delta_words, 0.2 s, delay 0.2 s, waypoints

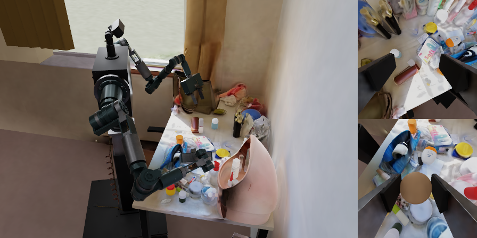R 72 1014 1087, -9 77 63, 99 2 11, 44. L 128 896 1527, 39 87 -30, -60 -1 -80, 68. Camera 1162, 0 56 83, 100 0 0

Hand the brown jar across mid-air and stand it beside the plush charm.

R left 11 up 23 away 121 tipaway 1 ccw 12 tipright 1 close 4 L left 21 down 54 near 94 tipnear 13 cw 17 tipright 13 close 1
